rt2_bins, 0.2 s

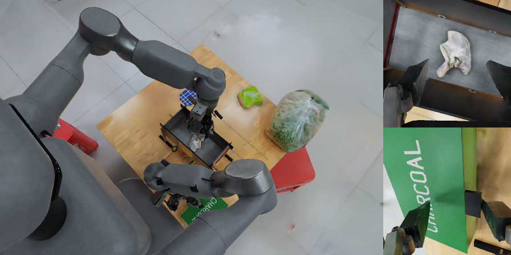R 247 -132 46, 20 -49 -85, -3 87 -50, 61. L 422 55 194, -24 -9 -97, -33 94 -1, 67. Camera 171 -177 1111, 26 28 -93, 73 -68 0

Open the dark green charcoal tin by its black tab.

0 127 128 136 130 127 128 111 137 138 144 135 124 146 74
